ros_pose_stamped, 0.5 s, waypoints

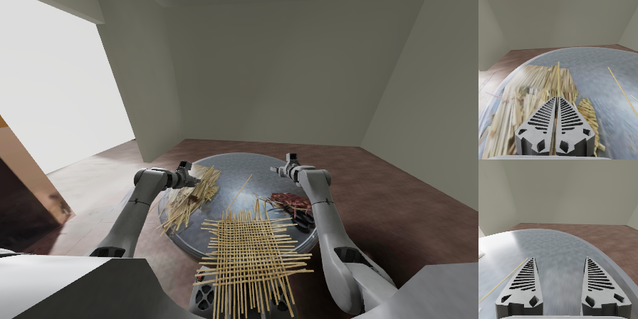R 513 -242 144, 90 -1 -44, -1 -100 1, 119. L 460 280 80, 79 -18 -59, -22 -98 1, 3. Base. Camera -243 25 592, 89 1 -46, 1 -100 1
right_pose: {position: {x: 0.5134, y: -0.2418, z: 0.1436}, orientation: {x: 0.848, y: 0.000, z: 0.530, w: 0.005}}
right_gripper: {position: 0.1188}
left_pose: {position: {x: 0.4605, y: 0.2803, z: 0.0803}, orientation: {x: 0.887, y: -0.098, z: 0.449, w: 0.054}}
left_gripper: {position: 0.0030}
base: {forward: 0.0000, left: 0.0000, turn_left: 0.000}

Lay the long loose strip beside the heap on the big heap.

right_pose: {position: {x: 0.5134, y: -0.2418, z: 0.1435}, orientation: {x: 0.848, y: 0.000, z: 0.529, w: 0.005}}
left_pose: {position: {x: 0.4746, y: 0.2860, z: 0.0731}, orientation: {x: 0.887, y: -0.098, z: 0.449, w: 0.054}}
left_gripper: {position: 0.0000}
base: {forward: -0.0002, left: 0.0000, turn_left: 0.000}
